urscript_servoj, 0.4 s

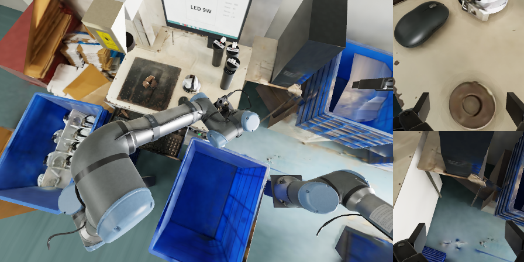R joints -73 -53 -113 -77 82 15, 366 -543 421, 48 -1 -88, -2 -100 1, 87. L joints -145 -130 -82 -63 125 -98, 408 -83 64, 43 38 -82, 65 -76 -1, 87. Camera 102 0 868, 24 0 -97, 0 -100 0
servoj([-1.2804, -0.9223, -1.9646, -1.3467, 1.4246, 0.2571]) # right
rq_move(1) # right
servoj([-2.5368, -2.2693, -1.4226, -1.1037, 2.1827, -1.7138]) # left
rq_move(1) # left

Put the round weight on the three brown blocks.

servoj([-2.5480, -2.2790, -1.4011, -1.1206, 2.1819, -1.7267]) # left
